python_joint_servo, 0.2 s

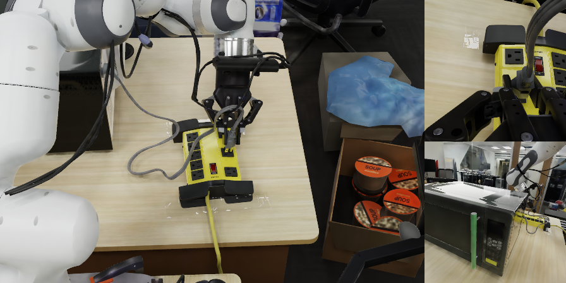R joints -10 47 -28 -88 0 95 -45, 402 -354 85, -68 6 -73, -9 98 16, 24. Camera -523 -258 1087, 68 -4 -74, -6 -100 0
arm.servo_j([-0.174, 0.825, -0.497, -1.540, 0.008, 1.652, -0.788])
arm.gripper.move(0.024)

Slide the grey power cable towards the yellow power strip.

arm.servo_j([-0.180, 0.857, -0.487, -1.520, 0.018, 1.664, -0.781])
arm.gripper.move(0.000)
